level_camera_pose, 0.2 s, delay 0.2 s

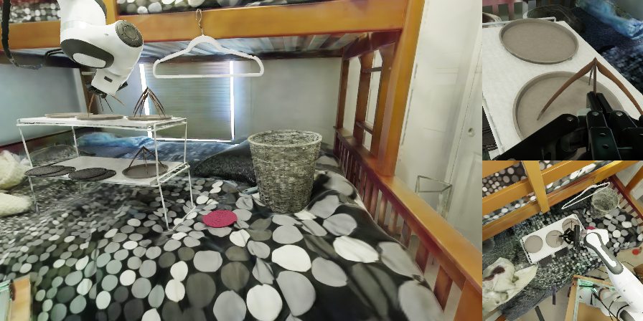R -483 38 914, -62 43 65, 68 -10 72, 4. Camera 587, -1 31 95, 100 2 0
R379510479438543565568490572004

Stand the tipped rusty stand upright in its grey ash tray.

R379510478435542563572507569000
